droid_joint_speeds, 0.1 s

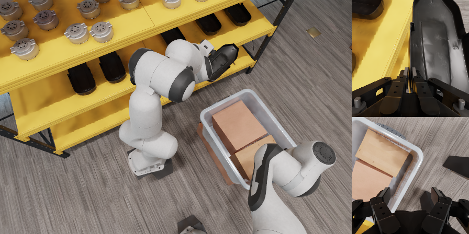R joints 23 -13 -2 -136 1 124 36, 432 -78 264, 0 2 -100, -86 -51 -1, 70. L joints 41 11 -13 -139 -48 186 17, 485 601 162, 47 30 -83, 32 -93 -16, 5. Camera 4 -4 1167, 16 33 -93, 90 -44 0

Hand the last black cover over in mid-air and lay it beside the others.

[-0.14, -0.30, -0.14, -0.24, -0.11, -0.06, -0.19, 0.07, -0.02, -0.07, 0.10, -0.15, -0.20, 0.28, -0.25, 1.00]
